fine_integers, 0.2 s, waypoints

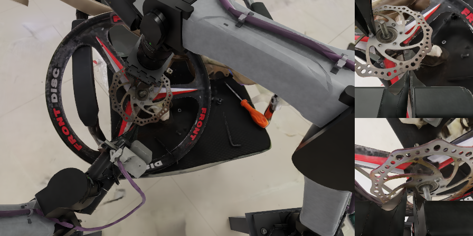R 345 53 636, 34 24 -91, -42 -83 -37, 8. L 251 66 584, 81 -59 -5, -53 -68 -51, 2. Camera 57 3 1044, 42 -8 -90, -9 -99 5
34541,5309,63574,-26990,7019,-3934,824,25070,6574,58386,18659,-12233,21152,175

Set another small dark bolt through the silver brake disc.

34480,5254,63516,-27009,7055,-3916,2080,25054,6563,58394,18652,-12226,21155,188
